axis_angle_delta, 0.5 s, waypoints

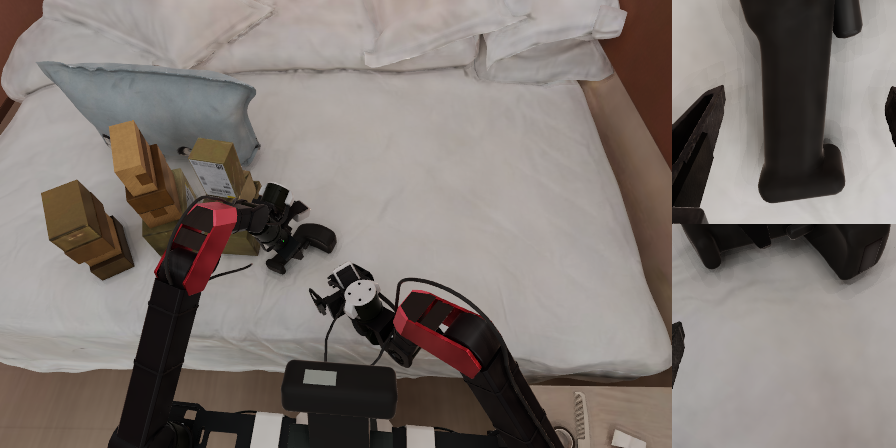R 346 43 111, 72 54 -44, 60 -80 0, 101. L 451 165 51, 23 -20 -95, -62 -78 2, 74. Camera 3 -6 919, 52 6 -85, 8 -100 -2

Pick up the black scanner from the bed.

right position: 0.0 0.0 0.0
left position: 0.7 -0.1 -2.8; rotation: 0.59 0.60 0.54 0.8; gripper: 2.9
